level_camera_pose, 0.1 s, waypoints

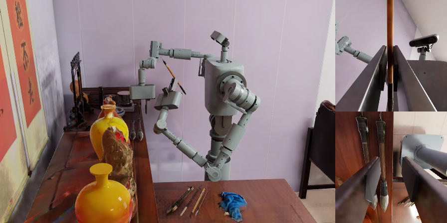R -158 716 1959, 0 100 0, 99 0 13, 33. L 40 468 1777, 29 -66 69, 74 -30 -60, 8. Camera 1059, 0 34 94, 100 0 0
R461679740500600500599500513033 L510617694529434569574470440008

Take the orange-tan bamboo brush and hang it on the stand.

R458667732486599490594516531034 L510617694529434569574470440000
